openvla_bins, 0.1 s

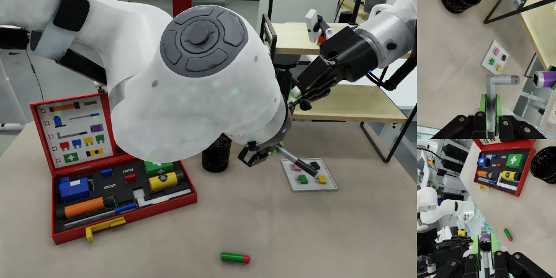R 154 -70 560, -81 56 18, 37 25 90, 20. L 123 13 533, 37 27 89, 61 -79 -1, 12. Camera 582, 3 -79 -61

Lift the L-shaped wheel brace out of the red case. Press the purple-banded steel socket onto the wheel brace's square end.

128 128 128 128 128 128 0 129 129 128 129 128 128 0
